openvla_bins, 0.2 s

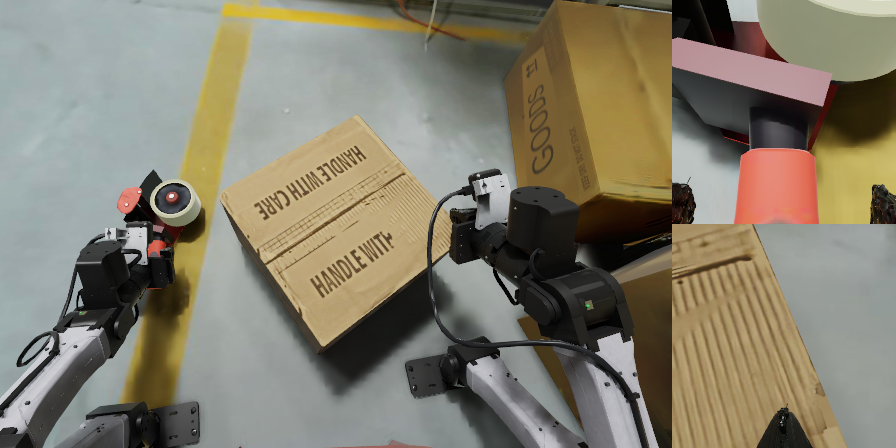R 199 -14 623, -26 -40 88, 96 -23 18, 0. L -380 58 775, -8 -41 91, 100 -1 8, 68. Camera 822, 8 -39 -92

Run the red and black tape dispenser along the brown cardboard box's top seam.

128 128 128 128 128 128 0 127 128 134 128 128 128 184
